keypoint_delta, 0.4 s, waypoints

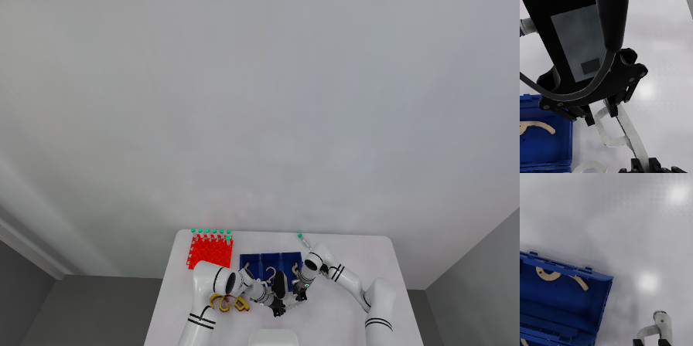R 131 1187 407, -13 99 -5, 31 -1 -95, 20. L 71 1208 362, 46 89 0, 0 0 -100, 12. Camera 1317, -1 73 68, 100 2 0

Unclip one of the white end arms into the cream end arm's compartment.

R504504501501499498494499505 L506503514497500499502500474
